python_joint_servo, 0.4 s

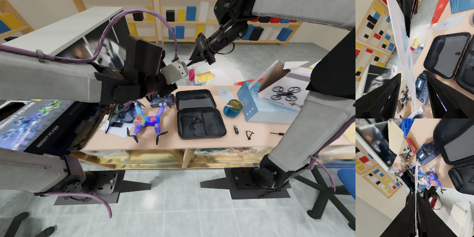R joints 18 112 108 -61 -44 64, 393 -62 251, 8 75 -66, -56 -51 -65, 2. L joints -47 88 53 8 -19 38, 348 14 214, 81 -40 -42, -58 -48 -66, 49. Camera -21 -3 458, 57 -2 -82, -2 -100 1
right.servo_j([0.311, 1.961, 1.882, -1.062, -0.763, 1.123])
right.gripper.move(0.002)
left.servo_j([-0.826, 1.527, 0.926, 0.140, -0.333, 0.659])
left.gripper.move(0.049)

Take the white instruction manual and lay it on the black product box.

right.gripper.move(0.000)
left.servo_j([-0.819, 1.542, 0.952, 0.158, -0.327, 0.664])
left.gripper.move(0.050)
